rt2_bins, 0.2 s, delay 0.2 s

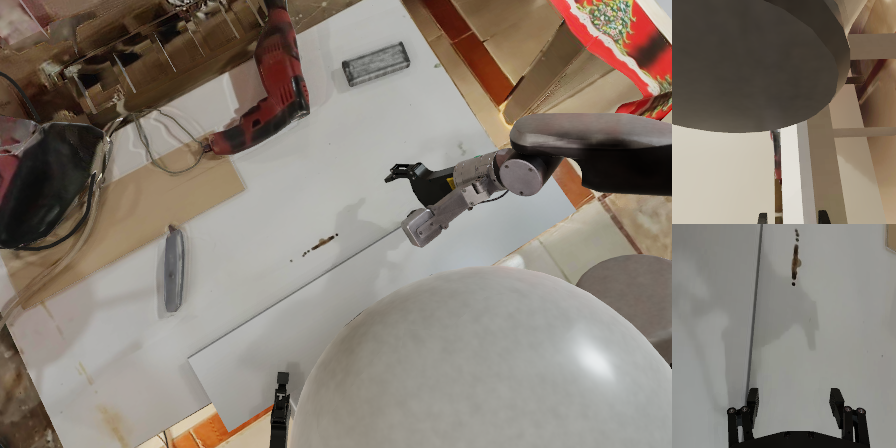R 283 -183 39, 29 50 -82, 92 10 39, 68. L 115 143 8, 83 -55 -1, -1 0 -100, 49. Camera 156 22 965, 15 -8 -98, -49 -87 0

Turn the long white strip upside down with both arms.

0 128 128 128 128 128 128 0 126 128 127 128 129 128 77
